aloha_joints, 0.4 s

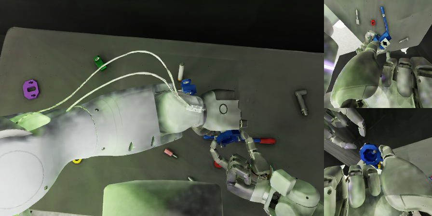R joints -28 -69 81 125 83 -4 -24, 339 -171 215, 88 36 31, 29 -93 24, 57, tips -57 -56 202, -56 -127 201, -29 -73 101, -9 -77 96, 10 -85 87. L joints 138 -2 -48 99 -72 -18 10, 364 -148 268, 13 -20 -97, 31 -92 23, 37, tips -47 73 197, -46 119 196, -23 80 98, -2 81 92, 15 86 84. Camera 175 2 1053, 28 0 -96, 0 -100 0
[2.411, -0.039, -0.837, 1.725, -1.265, -0.315, 0.182, 0.39, -0.047, 0.073, 0.197, -0.046, 0.119, 0.196, -0.023, 0.080, 0.098, -0.002, 0.081, 0.092, 0.015, 0.086, 0.084, -0.485, -1.213, 1.413, 2.176, 1.453, -0.078, -0.423, 0.62, -0.057, -0.056, 0.202, -0.056, -0.127, 0.201, -0.029, -0.073, 0.101, -0.009, -0.077, 0.096, 0.010, -0.085, 0.087]

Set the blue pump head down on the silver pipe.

[2.331, -0.040, -0.827, 1.701, -1.339, -0.307, 0.130, 0.42, -0.047, 0.073, 0.197, -0.046, 0.118, 0.196, -0.023, 0.080, 0.098, -0.002, 0.081, 0.092, 0.015, 0.086, 0.084, -0.484, -1.213, 1.413, 2.176, 1.453, -0.078, -0.423, 0.16, -0.057, -0.056, 0.202, -0.056, -0.127, 0.201, -0.029, -0.073, 0.101, -0.009, -0.077, 0.096, 0.010, -0.085, 0.087]
